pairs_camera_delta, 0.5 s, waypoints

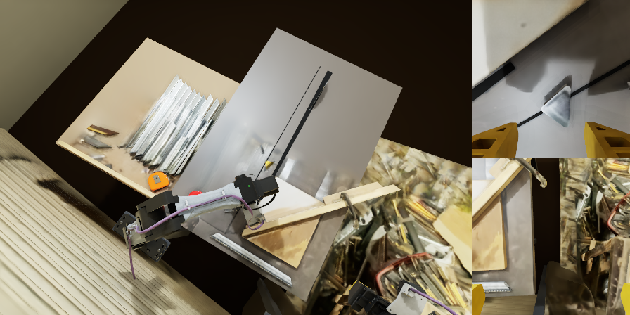R 352 348 650, 24 -13 96, 85 51 -14, 93. L 35 150 972, 4 23 97, -92 40 -6, 43. Camera 1017, 0 -25 -97

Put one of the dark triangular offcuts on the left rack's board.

R: position x=+0 y=+0 z=+0 | L: position x=-2 y=+8 z=+25 rotation rx=-1.5 ry=-2.3 rz=+1.1 grip=+1
